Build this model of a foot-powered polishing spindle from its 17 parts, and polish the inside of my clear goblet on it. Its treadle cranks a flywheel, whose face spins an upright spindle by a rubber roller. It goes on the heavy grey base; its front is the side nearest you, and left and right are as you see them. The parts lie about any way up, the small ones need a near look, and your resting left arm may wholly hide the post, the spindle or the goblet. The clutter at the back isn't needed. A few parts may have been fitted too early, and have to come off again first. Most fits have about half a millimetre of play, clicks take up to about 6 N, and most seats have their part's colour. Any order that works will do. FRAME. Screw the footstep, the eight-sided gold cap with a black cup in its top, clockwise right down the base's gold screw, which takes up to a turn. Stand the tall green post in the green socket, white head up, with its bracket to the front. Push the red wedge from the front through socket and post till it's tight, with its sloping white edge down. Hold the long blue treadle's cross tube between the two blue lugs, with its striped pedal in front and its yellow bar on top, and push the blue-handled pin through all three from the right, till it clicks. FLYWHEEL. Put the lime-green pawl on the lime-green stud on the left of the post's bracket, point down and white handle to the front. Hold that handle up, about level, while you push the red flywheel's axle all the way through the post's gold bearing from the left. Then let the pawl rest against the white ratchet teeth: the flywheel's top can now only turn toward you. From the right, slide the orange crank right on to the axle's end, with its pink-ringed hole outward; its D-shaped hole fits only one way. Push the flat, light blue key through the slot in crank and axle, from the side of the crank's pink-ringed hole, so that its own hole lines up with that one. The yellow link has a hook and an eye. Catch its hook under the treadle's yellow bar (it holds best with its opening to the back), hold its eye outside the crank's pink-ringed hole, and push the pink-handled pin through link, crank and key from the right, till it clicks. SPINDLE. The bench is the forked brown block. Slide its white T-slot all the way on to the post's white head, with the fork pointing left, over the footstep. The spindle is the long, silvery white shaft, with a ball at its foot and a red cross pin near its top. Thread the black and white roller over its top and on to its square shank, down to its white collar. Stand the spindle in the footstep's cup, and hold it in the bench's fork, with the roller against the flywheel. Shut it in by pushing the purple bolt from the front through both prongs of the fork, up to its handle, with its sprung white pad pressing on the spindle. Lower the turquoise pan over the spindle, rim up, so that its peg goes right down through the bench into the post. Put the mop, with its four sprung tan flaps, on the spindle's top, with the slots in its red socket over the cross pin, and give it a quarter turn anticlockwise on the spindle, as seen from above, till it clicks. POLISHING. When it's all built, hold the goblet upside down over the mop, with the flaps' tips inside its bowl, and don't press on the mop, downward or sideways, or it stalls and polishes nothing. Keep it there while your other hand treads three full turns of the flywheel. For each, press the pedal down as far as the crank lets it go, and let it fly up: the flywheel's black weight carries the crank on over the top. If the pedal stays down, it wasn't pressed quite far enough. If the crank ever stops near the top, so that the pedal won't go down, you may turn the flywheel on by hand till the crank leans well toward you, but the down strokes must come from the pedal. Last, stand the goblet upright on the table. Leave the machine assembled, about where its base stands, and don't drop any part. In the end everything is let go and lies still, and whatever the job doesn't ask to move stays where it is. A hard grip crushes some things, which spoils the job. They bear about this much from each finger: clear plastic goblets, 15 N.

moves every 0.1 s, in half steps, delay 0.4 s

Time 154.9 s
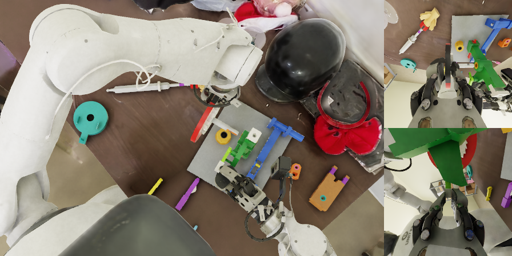C580 R515768275428510569489596475013e578717168 L513770317495600493586500449013e455659307

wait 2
L503502498498498501490
L508502494
L509502492
L511500491
L509500492
L509500492
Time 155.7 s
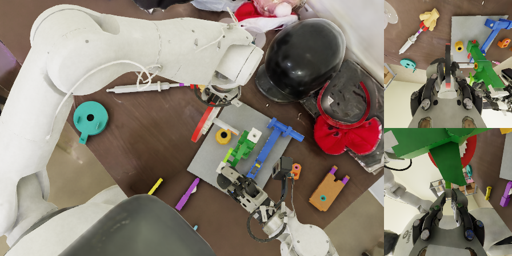C580 R516768275428510569489596475013e578716168 L514770317495600493586500450013e455659307

L506500494
L502498496
hold
hold
hold
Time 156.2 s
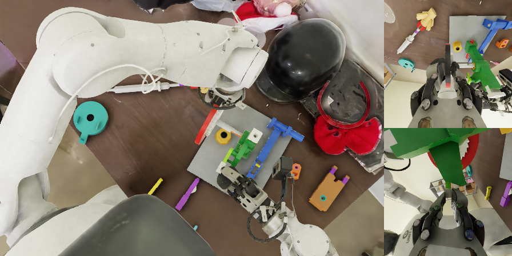C580 R516768275428510569489596475013e578716168 L516770316495600493586501450013e457660306

hold
hold
hold
hold
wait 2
L508500494
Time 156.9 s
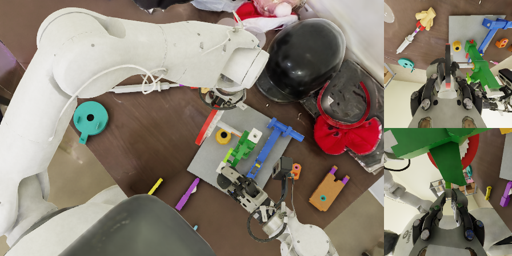C580 R516768275428510569489596475013e578716168 L516770316495600492586500450013e457660306

L518500491
L516500492
L513500494
L511500495
L513500494501502502490e517500486
L511502495e516498485
L509502496
L506500498
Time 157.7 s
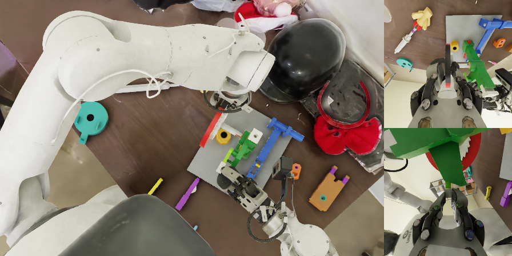C580 R516768275428510569489596475013e578716168 L519770314495600492586501450013e459661305

L506500498
L504502499
hold
hold
hold
